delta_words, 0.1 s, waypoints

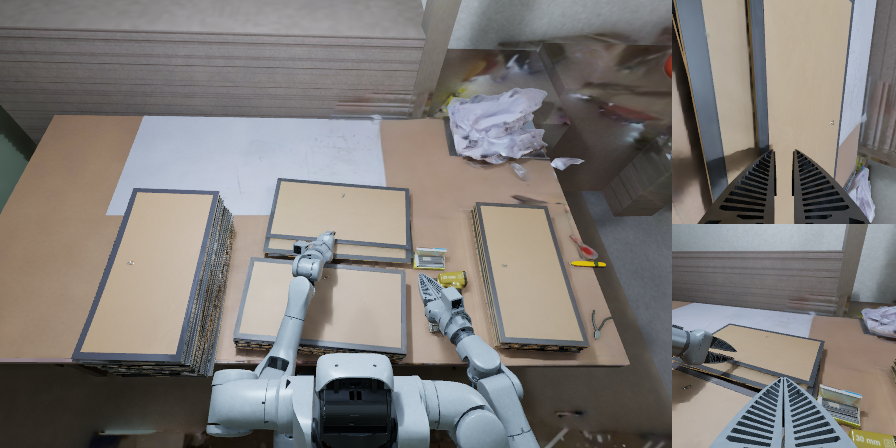R 299 1100 491, -26 42 87, 96 0 28, 0. L 21 1287 742, 24 66 71, 6 -74 66, 20. Camera 1379, 2 85 53, 100 -3 0

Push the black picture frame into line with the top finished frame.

R left 1 tipaway 0 L up 1 away 20 tipnear 1 tipright 1 close 9
